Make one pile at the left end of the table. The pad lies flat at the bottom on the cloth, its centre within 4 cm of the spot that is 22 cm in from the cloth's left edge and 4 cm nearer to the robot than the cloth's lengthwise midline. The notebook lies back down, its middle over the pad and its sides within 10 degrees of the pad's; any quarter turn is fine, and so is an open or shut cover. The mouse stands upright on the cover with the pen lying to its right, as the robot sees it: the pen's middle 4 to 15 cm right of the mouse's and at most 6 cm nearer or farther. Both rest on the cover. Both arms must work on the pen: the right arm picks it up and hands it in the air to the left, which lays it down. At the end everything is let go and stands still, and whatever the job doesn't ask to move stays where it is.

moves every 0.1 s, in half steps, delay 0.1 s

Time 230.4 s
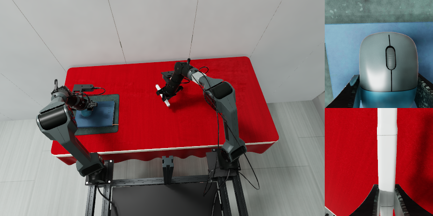C562 R495727383463591481579541545016 L389730370499598522600501501057

R435502466491512513490 L490540481
R427502461489512515504 L493538485
R423504459489514515500 L499534490
R431506464489514513490 L501528490
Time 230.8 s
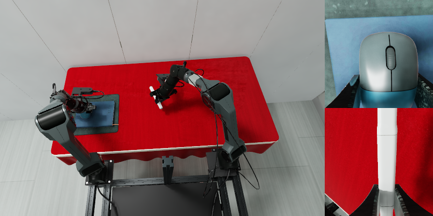C562 R485725378454587480578550539016 L387733369499597524600501499057

R427508461489514513490 L503522490496498496529
R423510461489514515504 L503518490496498496529
R431512464489512513500 L503516490496498496518
R437506466487512513490 L503500490496496496500
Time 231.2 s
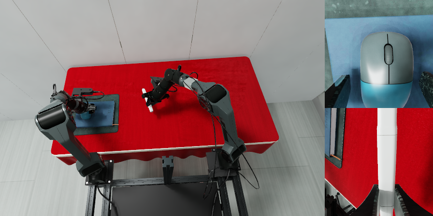C562 R473724373445581480575558532016 L387734369499597524600501499083

R447502469487512511490 L503486490496496496500
R452500474489512511504 L503476490
R460502478491512509500 L503472494
R473486484491512509490 L500456496
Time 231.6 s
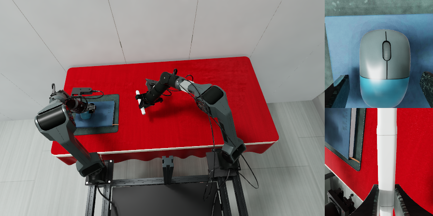C562 R464722369438576479572565525016 L387732368500597524600500500084

R485470489491510509490 L498442496
R495476493493508505504 L498456496
R496486496496506504500 L496476496
R498500496496504500490 L499496494
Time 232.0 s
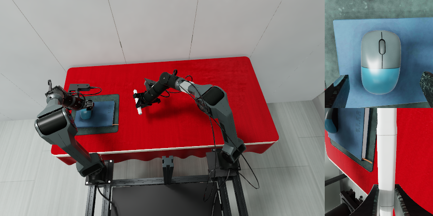C562 R461717367434572480569570520016 L388724368500597524600500500084

R500508496 L497500494
R500508496 L496500496
R500508496 L496500496
R500508496
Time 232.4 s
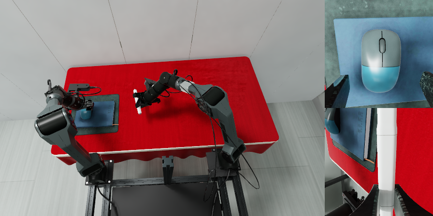C562 R461717367433572480569570519016 L387724368500597523600500501084

R500506496
R500504498
hold
hold
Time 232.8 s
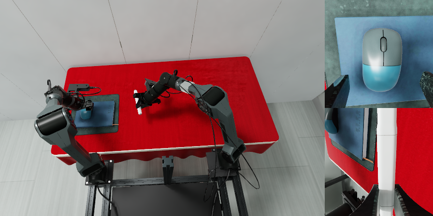C562 R462718367434572479570570518016 L387724368500597523600500501084

hold
R500502500500500500504 L530494505499500490500
R500502500500500500490 L561488510498498480500
R500502500500500500494 L561488510498496478500
R500500500500500500494 L577486515498496474492
R500500500500500500494 L585484516497494472491
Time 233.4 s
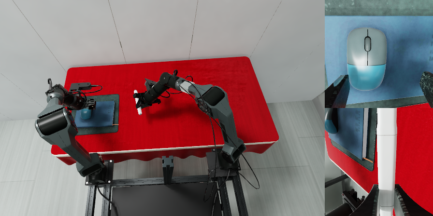C562 R462718367434572479570569517016 L393722368507597521600492502083

L597482519497494468495
L601482517497494466494
L601480517497494466495
L601480517495494465500
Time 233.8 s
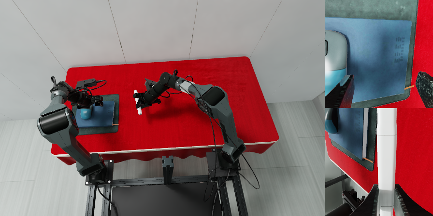C562 R462718367434572479570569517016 L406720370522596520597477506073

L601480517495494465494
L601482517495494463494
L601484515495494463500
L603484515493494463495
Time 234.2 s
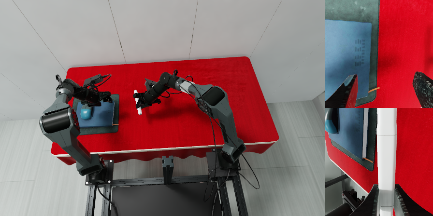C562 R462718367434572479570569517016 L421716373537591519591460510066

L603484513493494463495
L603486513493494463500
L601486513493494463494
L601488511491494463494
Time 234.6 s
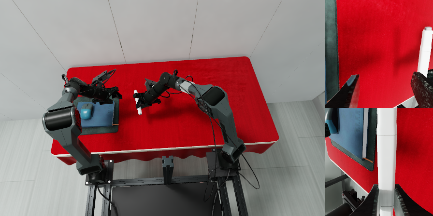C562 R462718367434572479570569517016 L436713376552583519582445514060

L600492509491494465500
L570498502492496473500
L560512501494496481500
L556522501493498487500
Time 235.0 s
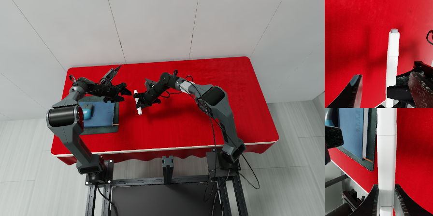C562 R462718367434572479570569517016 L449711378564575519572433518056

L554528503495498489500
L546532504497500494500
L536532503
L528530503
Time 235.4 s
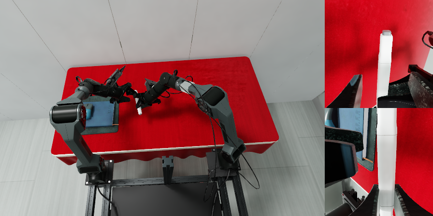C562 R462718367434572479570569517016 L455713379567572518569431519056

L522528500
L520526498
L520526498
L520524498
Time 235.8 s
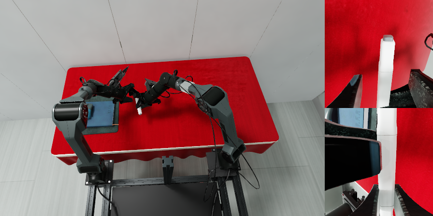C562 R462718367434572479570569517016 L458716380567572519569431519056

L518524498
L514520497498500498460
L511518495498500498460
L509514495498500498469
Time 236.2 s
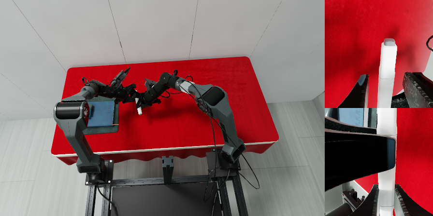C562 R462718367434572479570569517016 L460717381567572519569430519032

L509514493498500498488
L509512493498500500495
L509512493498500500495
L507510495496500500495
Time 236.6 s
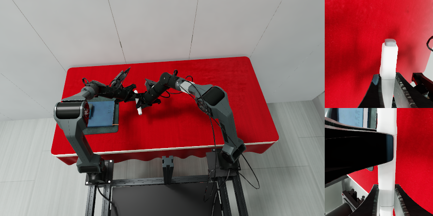C562 R462718367434572479570569517016 L460718381567572519569430519016

L507508495496500500505
R498496502 L504506496
R498496502 L504506496
R498496502 L504504496
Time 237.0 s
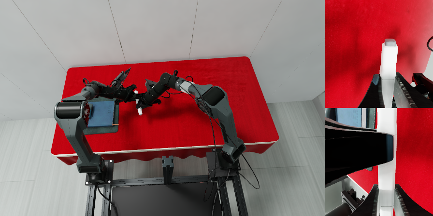C562 R462719367434572479570569517016 L460719381567572519569430520016

R496496502 L504502496
R496494502 L502502496
R496494502 L502502496
R496494502 L502502496
R496496502 L502500496
R496496502
R496494502
R498496502
R498494502502498502529
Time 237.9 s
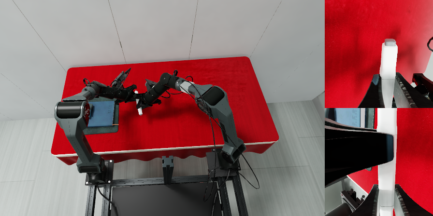C562 R462719367434572479571569516016 L460719381567572519569430520016

R498494502502498502529
R522476506502500500527
R547464508498502498511 L493494505
R564450506500502498511 L463498505505504511500
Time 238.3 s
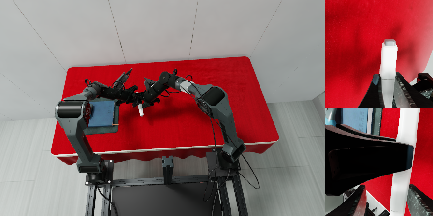C562 R461715367433571480569570519050 L462720379567572516569431522016

R574444507502502498507 L437504504502508522500
R560466500 L441502505502508522500
R555482491511502495500 L429500510501508528500
R553488487520504496500 L417500508501508532500
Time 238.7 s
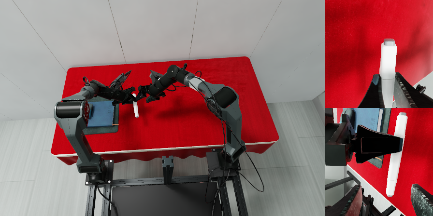C562 R468703369430569484566572521059 L456722378561578512576437520016

R547494490520504496500 L425498509501506528500
R545486494528506499500 L417498508501506532500
R547482490532508499500 L411498506501508534500
R543488490526508498500 L423494509501508530500
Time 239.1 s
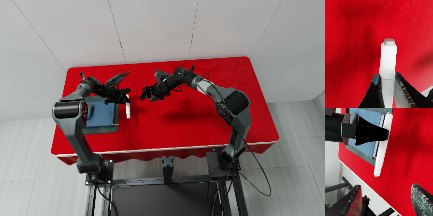C562 R474697368428569496566570529059 L445724377549587507585451516016

R541486490526506498500 L417496508501508532500
R543484488528506499500 L411498508501508534500
R539492490524506498500 L421498509501506530500
R527504492514504495500 L415500508501508532500
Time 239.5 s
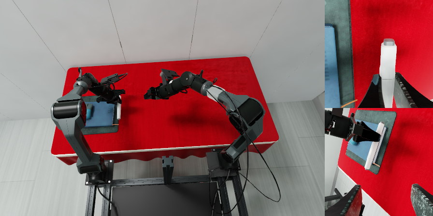C562 R479691366426566510565566538059 L433725377534594503593466511016

R518518498505502494500 L407502508501508534500
R514526497501500492500 L419502509501506530500
R514526497499500492500 L413506508501508534500
R512524497499500494500 L409508508498508540500
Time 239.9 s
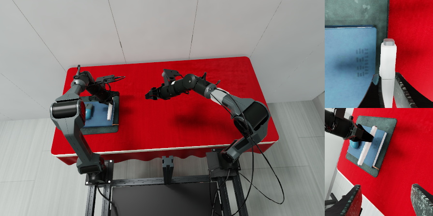C562 R481689366426565515565565541059 L422726376519598500598481505016

R512524497497500494500 L427504509501506530500
R510520499499500494500 L439516510502502522500
R506512501 L447530513505502516500
R504508500 L459546514505500512500
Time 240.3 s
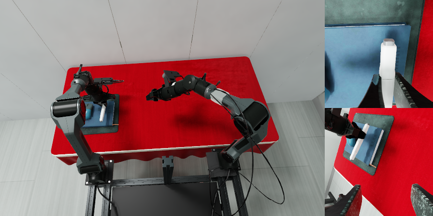C562 R482691365427567514566563541059 L412729375505600496600496501016

R502506500 L469556513507500509500
L479544510506498505500
L483528510506498503500
L485510513506500503522
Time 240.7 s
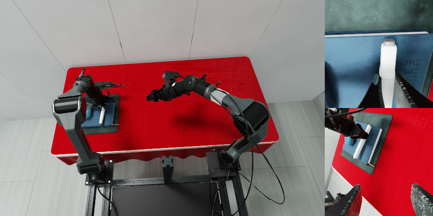C562 R482692365428568514566562541059 L410737375501600496600499500016

L485506513506498503522
L485476513512498503513
L485446511518498504500
L488422503524498502500
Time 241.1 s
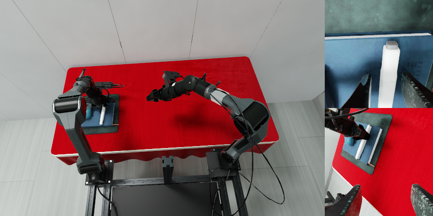C562 R482692365428568514566563541059 L409737375501600497600499500037

L488416497526498502500
L490424495524498502500
L490438495520498502500
L492456499514498501500
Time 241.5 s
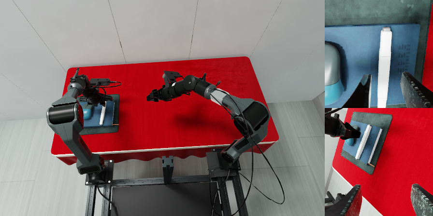C562 R482692365428568514566563541059 L409725374500600508600500500037

L492464497512498499500
L492466495512498499500
L492468495510498499500
L494470497510498501500
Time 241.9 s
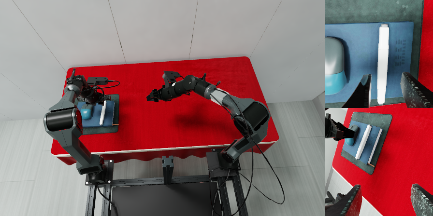C562 R482692365428568514566563541059 L409720373500599513600500500037

L494472499510498501500
L492474497510498501500
L492474499510498501500
L492476499508498501500
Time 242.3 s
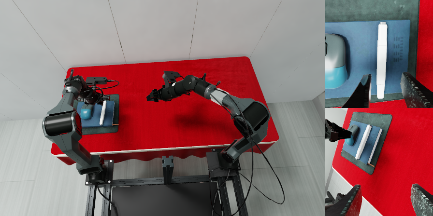C562 R482692365428568514566563541059 L409717371500599515600500500037

L494480501508498501500
L494486503506498501500
L494488503
L491490505
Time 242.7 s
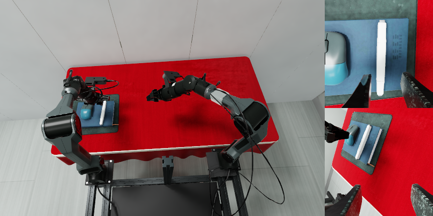C562 R482692365428568514566563541059 L409715370500599516600500499037

L491490505
L491490505506496501500
L493490505
L495494506
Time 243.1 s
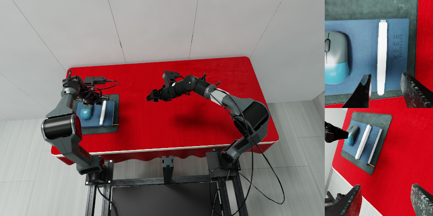C562 R482692365428568514566563541059 L408715370500599517600500500037

L497498506
L498498504
L500498504
hold
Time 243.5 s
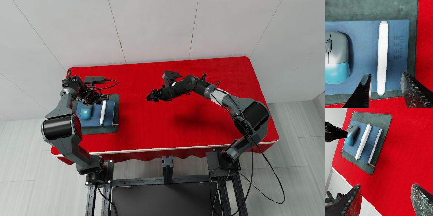C562 R482692365428568514566563541059 L408714371500598518600500501037

hold
hold
hold
hold
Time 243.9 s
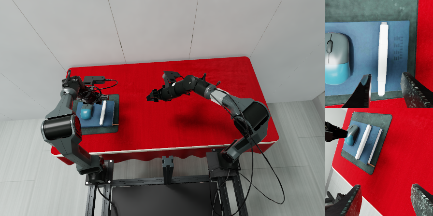C562 R482692365428568514566563541059 L408714371500598518600500501037

hold
hold
hold
hold
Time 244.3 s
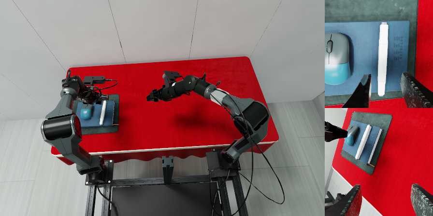C562 R482692365428568514566563541059 L408714371500598518600500501037

hold
hold
hold
hold
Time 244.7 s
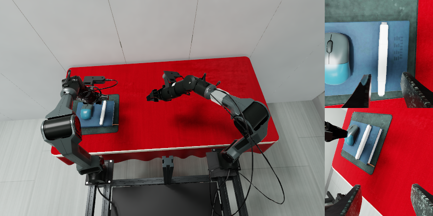C562 R482692365428568514566563541059 L408714371500598518600500501037

hold
hold
hold
hold
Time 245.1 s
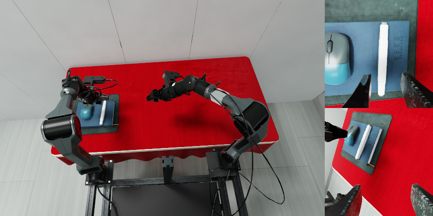C562 R482692365428568514566563541059 L408714371500598518600500501037

done
